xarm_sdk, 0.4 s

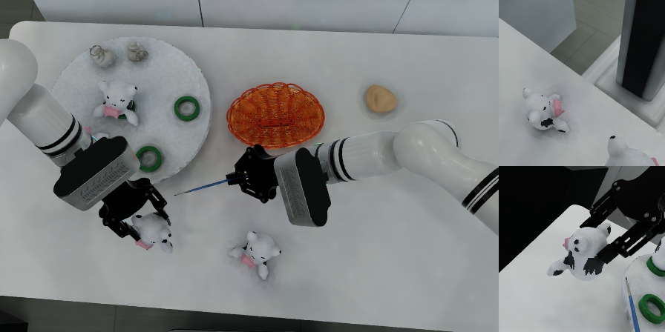R 355 22 160, 4 75 -66, 88 28 37, 3. L 282 157 170, -36 -37 -85, -62 78 -8, 47. Camera 148 -3 925, 29 0 -96, 1 -100 0
right.set_servo_cartesian([355.4, 22.1, 160.2, 150.5, -40.7, 127.9])
right.set_gripper_position(37)
left.set_servo_cartesian([282.2, 156.9, 170.3, -174.9, -31.1, -144.2])
left.set_gripper_position(640)

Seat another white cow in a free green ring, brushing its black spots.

right.set_servo_cartesian([353.1, 15.2, 162.8, 166.6, -46.3, 88.1])
right.set_gripper_position(0)
left.set_servo_cartesian([317.7, 153.4, 173.7, -177.3, -30.1, -126.0])
left.set_gripper_position(27)
